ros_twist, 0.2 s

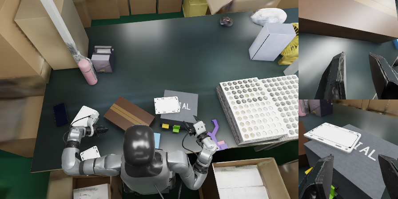R 222 -242 213, 90 39 -19, 42 -90 13, 56. L 229 233 117, 30 -69 -66, -54 -69 48, 29. Camera -131 -30 1120, 47 0 -88, -5 -100 -2

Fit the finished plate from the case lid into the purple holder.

right_twist: {linear: {x: -0.034, y: 0.028, z: -0.023}, angular: {x: 0.07, y: 0.03, z: -0.11}}
right_gripper: {position: 0.056}
left_twist: {linear: {x: 0.026, y: -0.022, z: 0.015}, angular: {x: -0.12, y: 0.00, z: 0.02}}
left_gripper: {position: 0.028}
